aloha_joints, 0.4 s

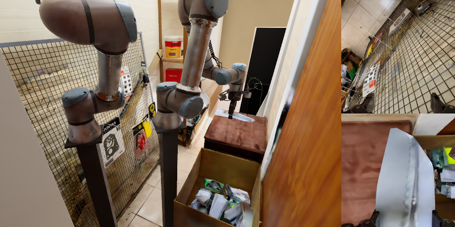R joints -159 -103 -137 -30 89 -117, 12 -631 181, 0 0 -100, -75 67 0, 77. L joints -75 -53 -112 -76 83 14, 372 140 625, 50 0 -87, 0 100 0, 87. Camera -841 14 720, 85 -25 -46, -28 -96 0
[-1.307, -0.929, -1.958, -1.323, 1.446, 0.240, 0.99, -2.781, -1.800, -2.384, -0.531, 1.559, -2.041, 0.88]

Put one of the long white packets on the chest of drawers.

[-1.307, -0.929, -1.958, -1.323, 1.446, 0.240, 1.00, -2.707, -2.228, -2.213, -0.276, 1.560, -1.965, 0.42]
